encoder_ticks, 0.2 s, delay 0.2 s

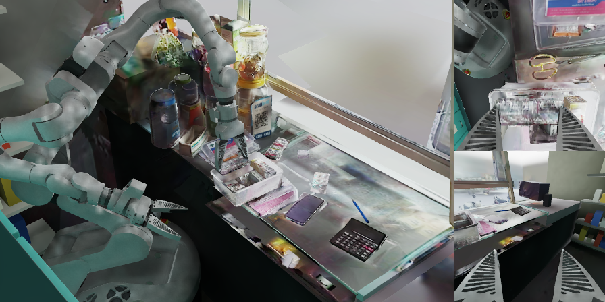R joints -128 3 9 -162 6 -16 6, 337 -262 99, 93 1 -37, 1 -100 1, 119. L joints -85 20 141 -103 46 -47 -2, 472 66 116, 11 -13 -98, 76 65 0, 111. Camera 609 -1489 1236, -8 82 -56, 99 10 0
595,2079,2154,203,2113,1863,2119,119,1076,2275,3652,876,2574,1508,2030,111

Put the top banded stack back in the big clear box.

595,2079,2154,203,2113,1863,2119,119,1103,2276,3662,867,2587,1536,2016,99
